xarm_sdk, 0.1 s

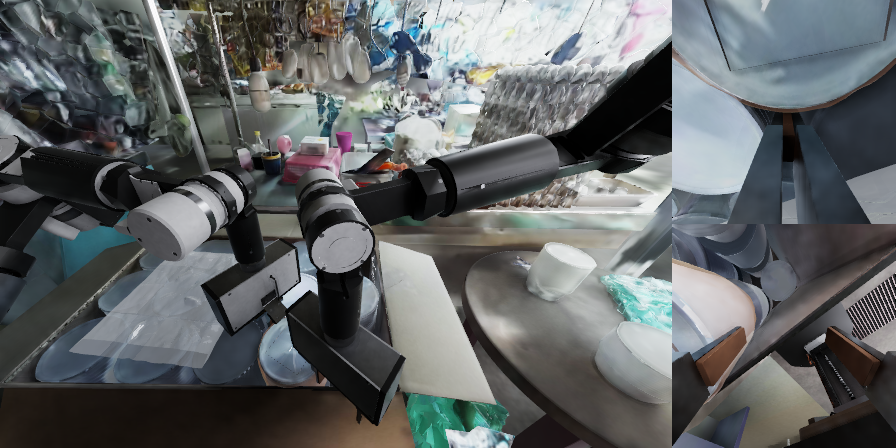R 275 -7 40, -1 0 -100, -64 -77 1, 72. L 387 126 40, 0 0 -100, -77 64 0, 0. Base. Camera 128 -2 450, 83 0 -55, 0 -100 0
right.set_servo_cartesian([275.2, -7.2, 39.9, 179.5, 0.1, -39.9])
right.set_gripper_position(829)
left.set_servo_cartesian([386.5, 125.5, 40.1, 179.9, 0.2, -130.0])
left.set_gripper_position(0)
base.move(0.0, 0.0, 0.0)

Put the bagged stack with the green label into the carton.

right.set_servo_cartesian([275.3, -7.9, 37.4, 179.5, 0.2, -39.9])
right.set_gripper_position(845)
left.set_servo_cartesian([386.4, 125.1, 37.9, 179.9, 0.2, -129.9])
base.move(-0.2, -0.1, 0.0)
